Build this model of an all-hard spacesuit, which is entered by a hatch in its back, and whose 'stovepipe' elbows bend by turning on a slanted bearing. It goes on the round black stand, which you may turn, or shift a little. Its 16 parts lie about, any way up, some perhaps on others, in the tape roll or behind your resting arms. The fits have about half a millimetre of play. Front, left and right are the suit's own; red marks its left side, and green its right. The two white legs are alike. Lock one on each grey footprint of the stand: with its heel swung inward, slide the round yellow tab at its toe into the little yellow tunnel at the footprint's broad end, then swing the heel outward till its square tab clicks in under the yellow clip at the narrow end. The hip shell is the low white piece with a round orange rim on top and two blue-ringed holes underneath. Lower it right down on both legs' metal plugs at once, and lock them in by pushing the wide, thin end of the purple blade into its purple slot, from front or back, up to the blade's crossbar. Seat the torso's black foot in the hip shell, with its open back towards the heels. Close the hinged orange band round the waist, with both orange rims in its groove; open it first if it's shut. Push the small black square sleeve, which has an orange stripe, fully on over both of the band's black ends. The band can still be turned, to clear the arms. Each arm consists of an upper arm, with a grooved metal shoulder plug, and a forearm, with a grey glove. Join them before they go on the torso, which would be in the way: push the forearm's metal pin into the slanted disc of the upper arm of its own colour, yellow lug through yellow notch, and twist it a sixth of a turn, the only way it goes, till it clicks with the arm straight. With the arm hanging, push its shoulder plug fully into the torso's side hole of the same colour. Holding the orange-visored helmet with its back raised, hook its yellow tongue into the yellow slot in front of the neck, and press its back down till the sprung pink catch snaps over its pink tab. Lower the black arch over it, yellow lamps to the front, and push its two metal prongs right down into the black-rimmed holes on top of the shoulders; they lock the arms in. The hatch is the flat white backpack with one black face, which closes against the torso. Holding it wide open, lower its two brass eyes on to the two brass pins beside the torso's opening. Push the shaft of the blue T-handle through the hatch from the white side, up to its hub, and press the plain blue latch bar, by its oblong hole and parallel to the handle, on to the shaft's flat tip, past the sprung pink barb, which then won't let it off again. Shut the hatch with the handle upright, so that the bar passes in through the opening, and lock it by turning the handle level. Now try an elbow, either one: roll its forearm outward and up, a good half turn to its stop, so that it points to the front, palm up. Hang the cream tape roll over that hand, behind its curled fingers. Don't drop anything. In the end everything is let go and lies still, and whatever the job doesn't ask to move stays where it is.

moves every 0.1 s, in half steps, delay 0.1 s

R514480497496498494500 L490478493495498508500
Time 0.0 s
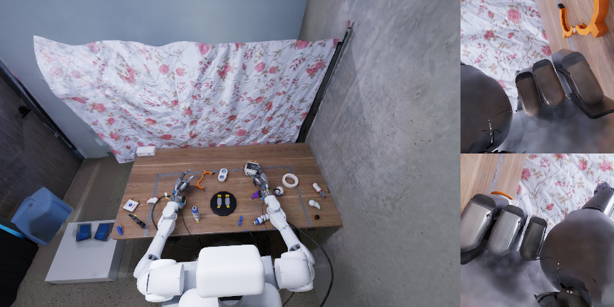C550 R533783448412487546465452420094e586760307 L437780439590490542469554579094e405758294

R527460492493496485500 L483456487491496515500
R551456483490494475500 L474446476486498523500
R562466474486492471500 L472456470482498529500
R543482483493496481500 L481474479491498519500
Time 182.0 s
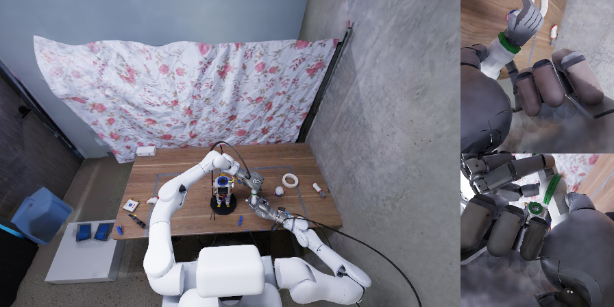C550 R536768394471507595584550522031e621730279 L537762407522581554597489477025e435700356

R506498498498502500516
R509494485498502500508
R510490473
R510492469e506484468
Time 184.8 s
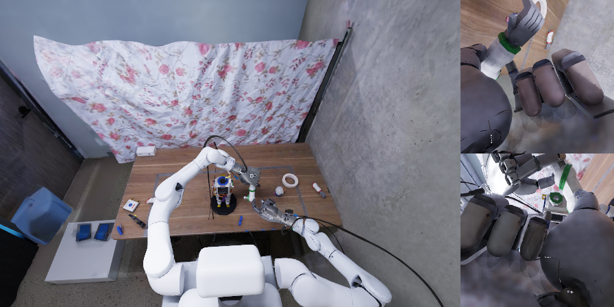C550 R538749381460524589576562518044e626714269 L526750406519588544598481494025e425698354

R470414500473480508500 L418442468481480491490e398490471
R468414504473480508500e506482532 L415438476482480493490
R467412510473482508500e505488542 L417436482482480493490
R467408516473482510500 L422430491481478491490
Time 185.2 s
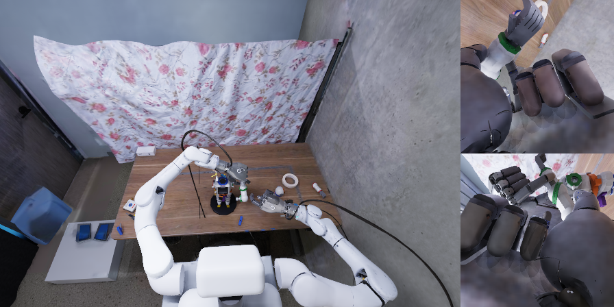C550 R532734381446539575568573511044e628708276 L511736399521592533596474512025e408696348

R471410520473484508500 L424428501479476491490
R470416524472486506500 L431438511476476492490
R468416528472486506500e494456582 L439446518474476492490
R464418534472486506500e490470590 L448454527472476492490
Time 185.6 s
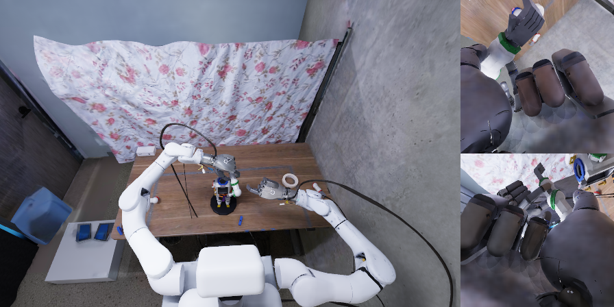C550 R526719384437550560562578500044e628703287 L500723400524595520591470529025e399691344

R461416537470488506500 L452460531472478492490e487468489
R463420538472488504500 L464474528476480492490
R459410539468488504500e485510609 L470482524478482495490
R457406539468488504500e476532617 L479490517480486495490
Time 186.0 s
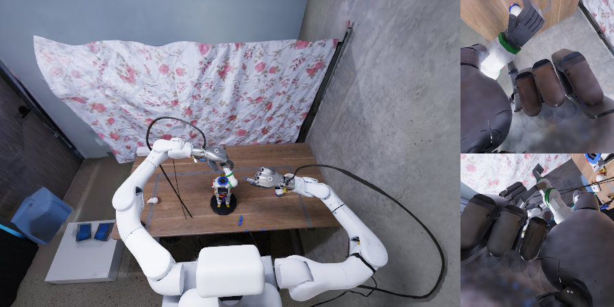C550 R522711389433556549560580490044e626702301 L493714404529595506584471547025e396687342

R451390537462486505500e465540636 L483492517480486495490
R446382530462482505500e456530645 L487496513478484493490
R445388518466478504500e453514635 L489500511482486495490
R443416516474480498500e452504623 L494506504482490495490
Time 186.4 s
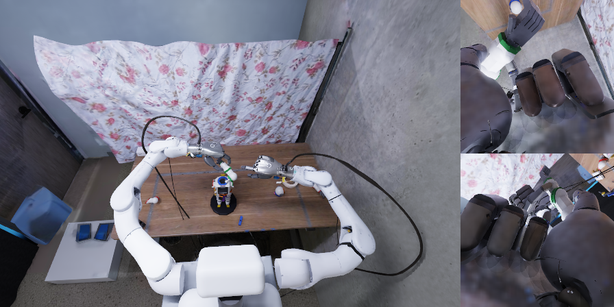C550 R518700395429563533557578474044e622707314 L491712407535594497577474559025e395686340

R448448521484484497500e455498595 L500504500482490493490
R464478522492492497500 L500508500484490495490
R479494519494496498500 L500512498486494495490
R487496509 L500510498492498497490
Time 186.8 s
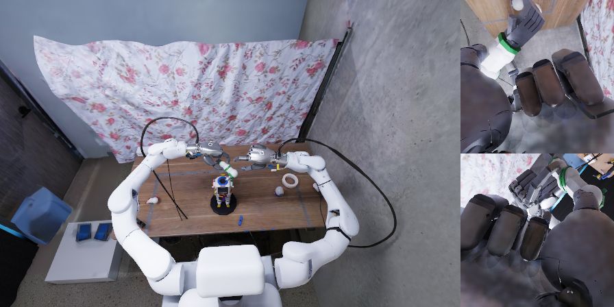C550 R510694399429567521561574471044e616708328 L492711407540591489572476565025e393687338

R494494504 L502512498484492493490
R500494502 L506508496473484488490
R500496502 L505514492469482486490
L505512488471484484490
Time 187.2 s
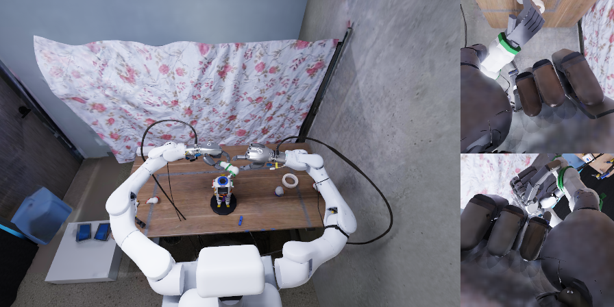C550 R510694400429567521561574471044e615708330 L493711407549585480564481575025e390689336

L503504492475484486490
L500500494477484490490
L498498494482486493490
L498502494492494495490
